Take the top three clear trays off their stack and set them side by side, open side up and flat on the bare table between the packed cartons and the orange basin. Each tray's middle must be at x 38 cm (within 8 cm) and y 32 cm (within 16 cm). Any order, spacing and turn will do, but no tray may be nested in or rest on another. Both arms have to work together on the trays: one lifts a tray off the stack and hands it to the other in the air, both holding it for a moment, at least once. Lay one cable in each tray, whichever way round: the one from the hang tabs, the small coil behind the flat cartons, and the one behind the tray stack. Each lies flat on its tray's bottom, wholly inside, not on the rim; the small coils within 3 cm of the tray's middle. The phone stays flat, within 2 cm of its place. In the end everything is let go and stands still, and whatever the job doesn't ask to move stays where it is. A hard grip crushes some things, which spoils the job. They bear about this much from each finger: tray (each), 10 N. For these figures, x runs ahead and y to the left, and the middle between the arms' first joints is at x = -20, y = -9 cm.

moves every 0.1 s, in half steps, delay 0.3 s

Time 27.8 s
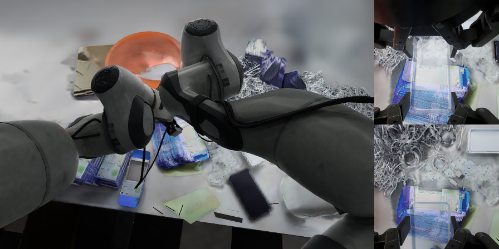C563 R510679351501600499547499412063e559575246 L494681342536591519547500412063e437558236

R500500498500500502525
R500500500500500502525
R500500500500500502525
R500500500500500502511 L498496504
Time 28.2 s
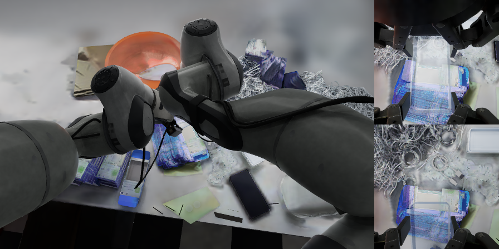C563 R510679351501600499547499412063e559575246 L494681342536592519547500412063e437558236

L496496504
L496496504
L498496504
hold
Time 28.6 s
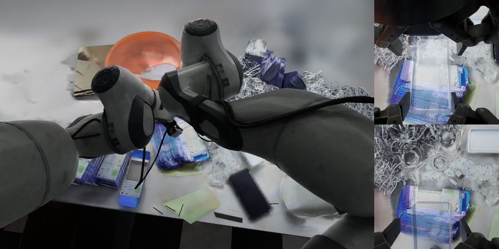C563 R510679351500600499547499412088e559575246 L494681341536592518547499412063e437558236

hold
hold
hold
R519484508502494500500
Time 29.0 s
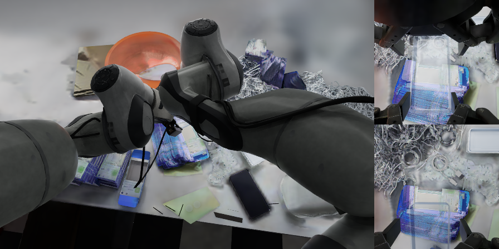C563 R510679351500600499547499412088e559575246 L494681342536592519547500412063e437558236

R538468517504490498500
R562454516506484495500 L486500503502496500500
R581446511507480493500 L473500509502494500500
R584450500507480491500 L465500511502492500500
R591456482507478489500 L449500515502490500500
R591462466507478487500 L437500518500486500500
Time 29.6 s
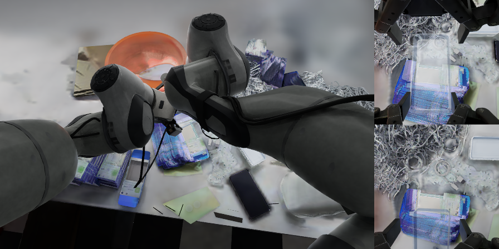C563 R514676353500600501550501413088e561573245 L494681342536592519547500412063e437558236

R592466457507478487500 L429500519500484502500
R594468449509480489500 L418502522500482502500
R593470445509480489500 L410502522500482500500
R593470441509480489500 L406502523500480500500
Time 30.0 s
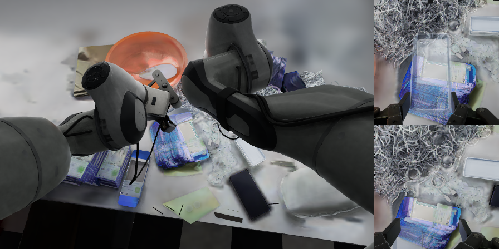C563 R526669352501600504558502418088e566568239 L487680345534592521552500414063e436558236

R593472439509478489500 L402504521500480500500
R591470441509478489500 L401504519500480500500
R591470441509478491500 L403504519500480500500
R570478457507484491500 L431504510500486500500
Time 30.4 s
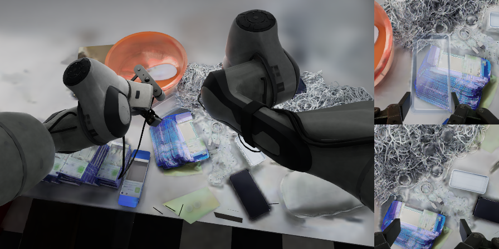C563 R537665345504600507565503424088e571563229 L474680350532592524560500420063e433558236

R571476459507484491500 L433504510500486500500
R573476459509484491500 L429506513500484500500
R580474454509482491500 L415506518500482500500
R565478464507486493500 L431506514500486500500
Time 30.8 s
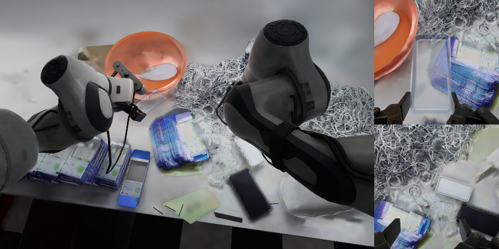C563 R548662337506599511571504430088e576559218 L461680354529592527568500426063e431558236

R569474462507484493500 L427508517500486500500
R573470459509482491500 L425510519500484500500
R582468454509480491500 L414512524500482500500
R565474464507486491500 L432512522500486500500
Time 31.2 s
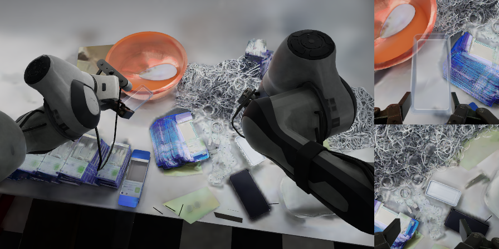C563 R557659331507599514576504435088e580557209 L450680356527592529573500432063e430558236

R567472462507484493500 L428514525500484500500
R571470459509484493500 L426518527500484500500
R580468456509480491500 L413522532500482500500
R565472466507486493500 L432522528500486500500
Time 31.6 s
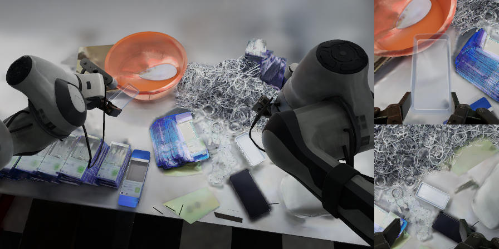C563 R566656325508598516580504440088e583556200 L439680357524592531579500438063e429558237

R567470462509484493500 L426526529500486502500
R569470460509484493500 L424528529500486502500
R580468454509480491500 L413532532500482502500
R565472464507486493500 L428528529502488502500
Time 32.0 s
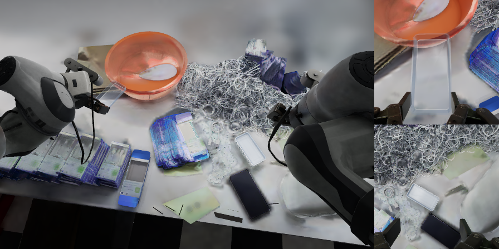C563 R575654320508598520584503446088e587557190 L428681359522592533584500446063e428559239

R567470460509484493500 L428538529502486502500
R568468458509484493500 L428546529502484502500
R580466451509482491500 L418556530500480502500
R565472462507486493500 L432548526500486504500
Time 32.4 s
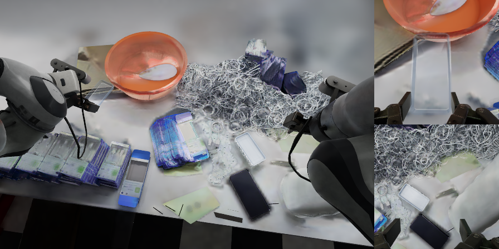C563 R583651314509597523588503452088e589559181 L417684361519592535589499454063e430560243

R564470458507486493500 L438560528500490504500
R564470456505484493500 L444572529502494504500
R574468451505482491500 L444586529
R561474460503486494500 L454572524
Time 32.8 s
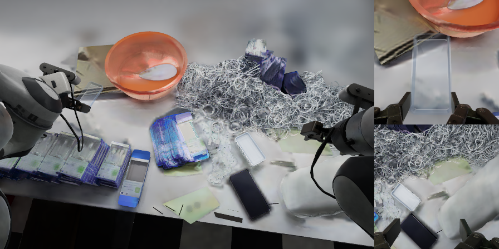C563 R592648308509596527591503458088e591562171 L408689363516592536593498462063e432562249

R555474461503488494500 L462582522
R551476461503490494500 L470588523
R553476461503488494500 L474596520
R545480468501492494500 L478580518
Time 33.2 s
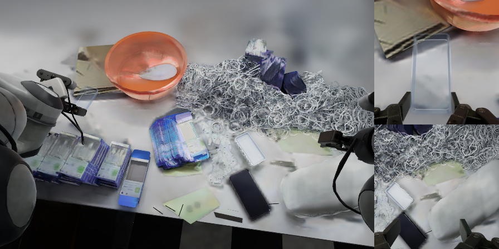C563 R599645304509595530593502464088e592565164 L402696364515592536593499465063e433566256

R534484475500494496500 L478578518
R523488484 L482570518
R517490488 L485566515
R517490490 L485562513505500506500
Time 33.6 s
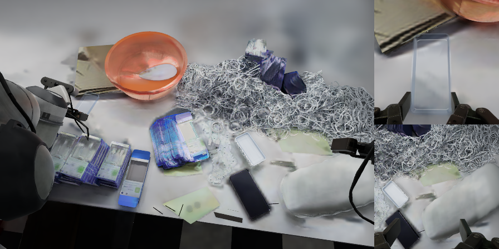C563 R605643300509594533595502469088e593569158 L399708365516592536593498464063e434571266

R517490490 L485552511505500506500
R513490493 L483544512503500506500
R508488497 L483538510503500506500
R502490500 L483536510505500506500
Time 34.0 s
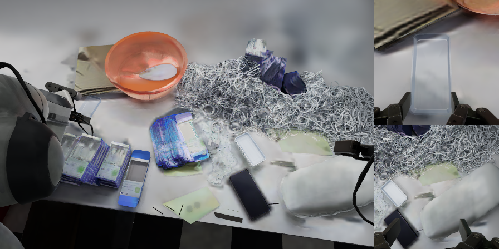C563 R606643299509594533595501470088e593570156 L399715366516592535593497464063e434576271

R498492502 L485536507505500506500
R496498504 L485538507505502506500
R496500504 L484540505505500508500
R496502504 L485534507505500508500
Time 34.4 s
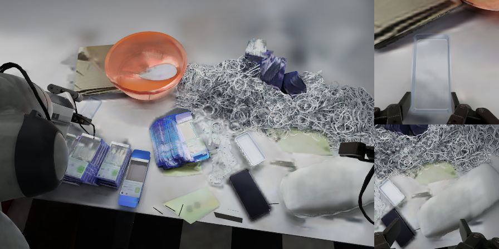C563 R608642298510594532595500470088e594570155 L398718366516592535593497465063e434578273

L484528505503500508500
L484522505503500506500
L484518505503500506500
L484518503503500506500
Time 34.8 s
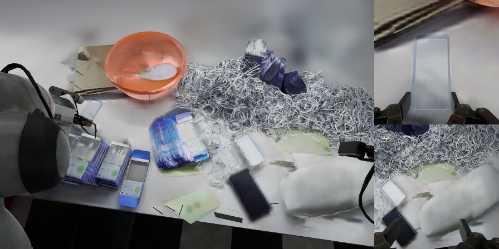C563 R607641298510594532596500471088e594570155 L398721366516592536593497464063e434579275

L484518503503500506500
L486518503503500506500
L490514503
L496508502
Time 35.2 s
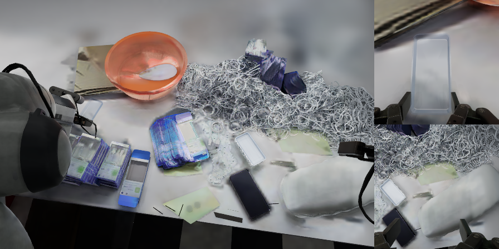C563 R607641298510594532596500471088e594570155 L398722367516592536593498464063e434580276

hold
L502496502
L502494500
L502496498
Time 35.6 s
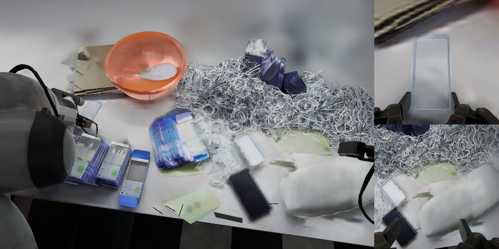C563 R607641298510594532596500471088e594570155 L396725367514592536593500464063e434582277

L502496498
L502496498
L502496498
L502496498
L502496498
L502496498
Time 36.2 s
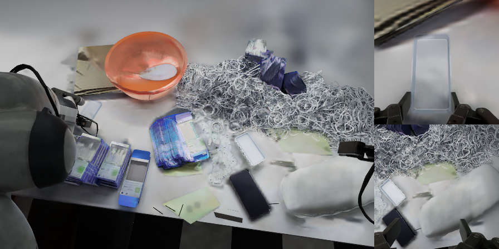C563 R607642298510594532596500470088e594570156 L396725367514592537593500464063e434582277

L502496498
L502496498
L502496498
L502496498
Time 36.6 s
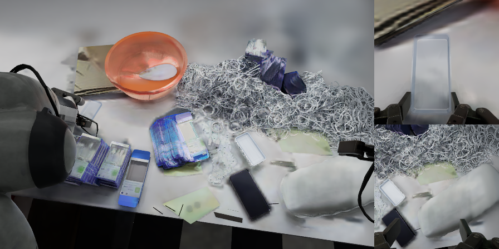C563 R607642298510594532595500470088e594570156 L396724367514592537593500464063e434582277

L502498498
L502498496
L502500496
L502500496
L502500496
L502500496500500500525
L502500496500500500525
L502500498500500500525
L502500500500500500513
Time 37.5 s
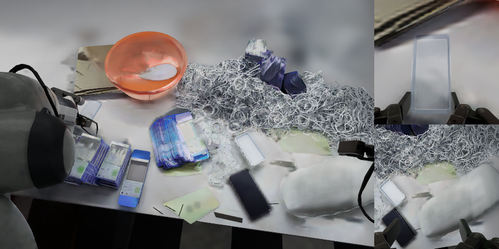C563 R607642298510594532595500470088e594570156 L396724367514592537593500464063e434581277

hold
hold
hold
hold
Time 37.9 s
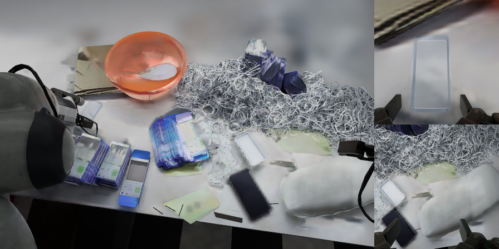C563 R607642298510594532595500470088e594570156 L396724367514592537594500465088e434581277

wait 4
L498478500498498500500
L498454498494496503500
L499418494488494503500
L499388488482490504500
L522368480478486504500
L548362472474484502500
L573392467474484500500
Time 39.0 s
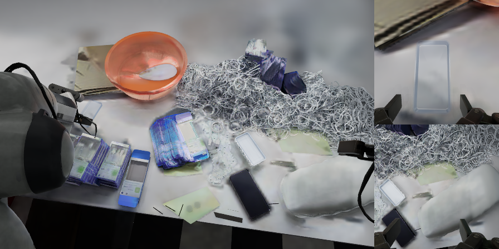C563 R607642298510594532595500470088e594570156 L396718368512593535594501465088e435578274

L585424466476486500500
L587454468478486504500
L556478473482490506500
L552486477482490506500
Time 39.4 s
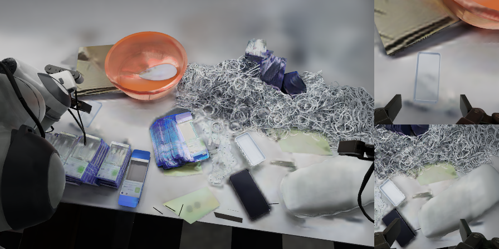C563 R607642298510594532595500470088e594570156 L404699368508596527596500471088e439570262

L554490481483490508500
L565486482483488508500
L551486487487490507500
L555482489487490507500
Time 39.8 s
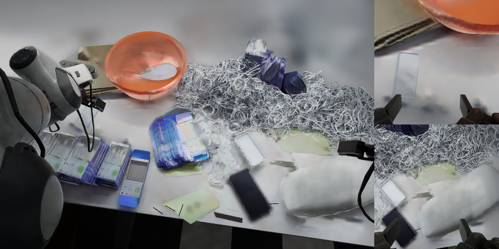C563 R607642298510594532595500470088e594570156 L417695365507598520597498475088e441566256

L555482489485490507500
L563478490483488508500
L546478496487490509500
L548478498487490509500
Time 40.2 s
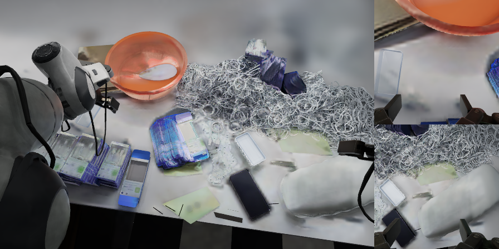C563 R607642298510594532595500470088e594570156 L429695363506599515598497478088e444566254

L552480497485488511500
L562480494483488512500
L544482500487490513500
L548486502489490513500
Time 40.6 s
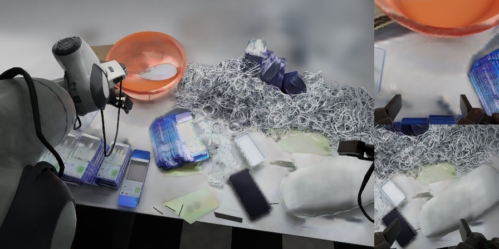C563 R607642298510594532595500470088e594570156 L440693361506599509598496481088e447566252

L552492499489486513500
L562494496489484515500
L544496502491488515500
L546498502493486515500
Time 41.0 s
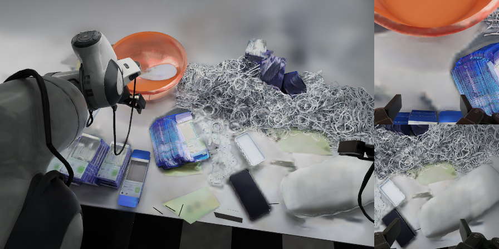C563 R607642298510594532595500470088e594570156 L452691359506600504599495485088e449566251

L548502502495484514500
L558504499495482514500
L542504502495486516500
L548506502497486516500
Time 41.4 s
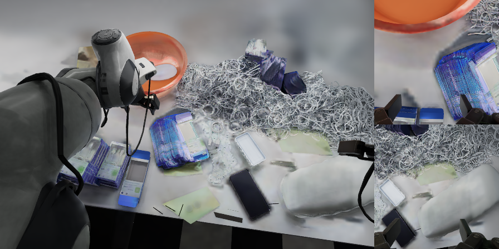C563 R607642298510594532595500470088e594570156 L464690356506600501599494490088e451566250

L550506501497484516500
L560508499497482516500
L544506502497484516500
L547508504497484516500
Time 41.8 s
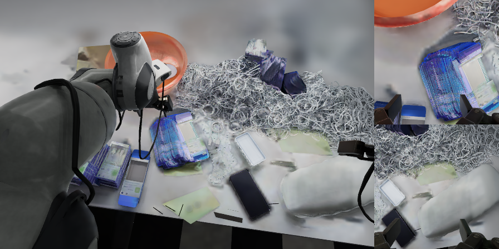C563 R607642298510594532595500470088e594570156 L475691353506600500600494495088e454566249

L551508503499484514500
L562508500499482514500
L547508504499484514500
L553508503499484514500
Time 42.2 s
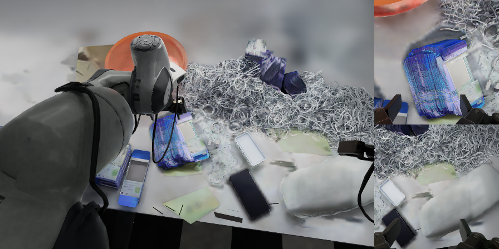C563 R607642298510594532595500470088e594570156 L486691351506600500600494502088e457567248

L556510503499482514500
L568510502499480514500
L553510505499484514500
L557512505499484512500
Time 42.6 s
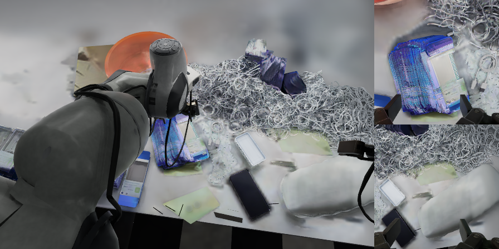C563 R607642298510594532595500470088e594570156 L497691348505600500600495507088e460568248

L561514504499482512500
L572514501499480512500
L559512505499484512500
L565514504499484510500
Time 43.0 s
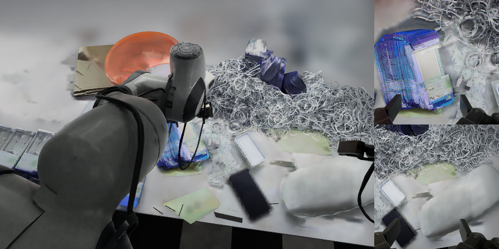C563 R607642298510594532595500470088e594570156 L508692345505600500599495513088e464570247

L569516504499482510500
L578516501499478510500
L562514502499482508500
L566516502499482508500
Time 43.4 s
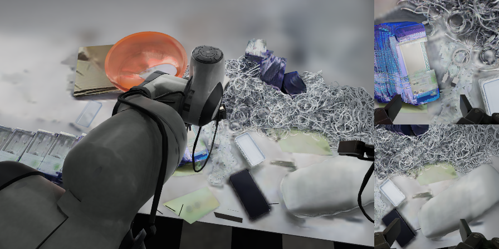C563 R607642298510594532595500470088e594570156 L518692343504600500598496518088e468572247

L570518502499480508500
L582518498499478508500
L566516502499482508500
L570518502499482510500
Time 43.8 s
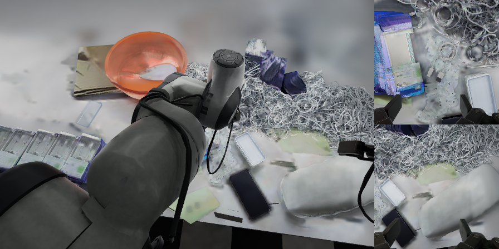C563 R607642298510594532595500470088e594570156 L529693340504600500597497524088e473575247

L574520501499482510500
L584520498499480508500
L568520502501484508500
L570528502501482508500
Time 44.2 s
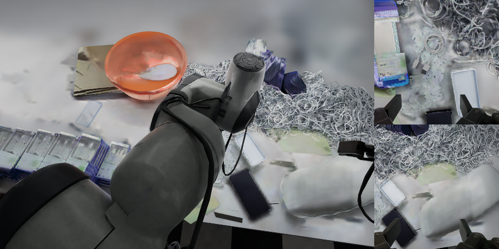C563 R607642298510594532595500470088e594570156 L541693338503600499595497530088e477578247

L568532502499482508500
L568534500499480508500
L564534502499482508500
L549542506501486510500
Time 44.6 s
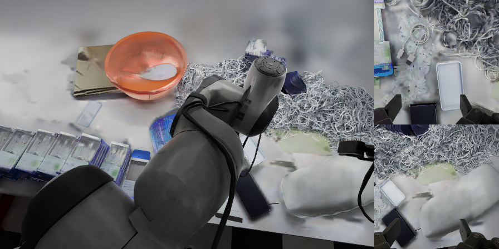C563 R607642298510594532595500470088e594570156 L552694335504600500593497536088e482582247

L531548509501488510500
L519550510501490508500
L511546511499490508500
L509542511501490506500
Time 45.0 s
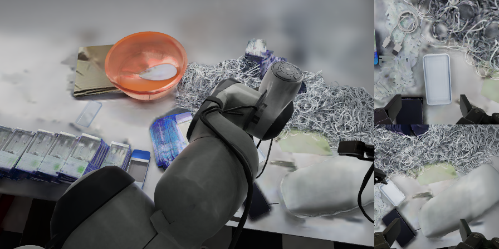C563 R607642298510594532595500470088e594570156 L561697333503600499592497540088e486587248

L509536513501490506500
L509536513501490506500
L509536513501492506500
L509536513501492506500
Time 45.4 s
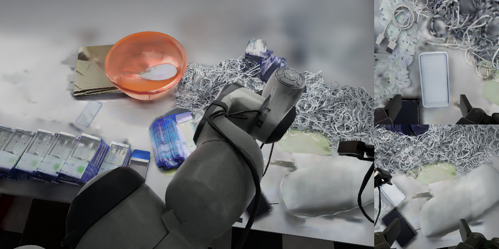C563 R607642298510594532595500470088e594570156 L563701333502600499591498541088e489590249

L507532515503492506500
L503526516502492504500
L502522518502492504500
L501520516502492504500
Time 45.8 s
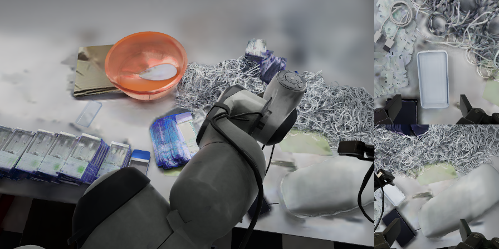C563 R607642298510594532595500470088e594570156 L564703332502600499591499542088e490592249

L501520516500492504500
L501520516500492504500
L501518514500494504500
L501514510
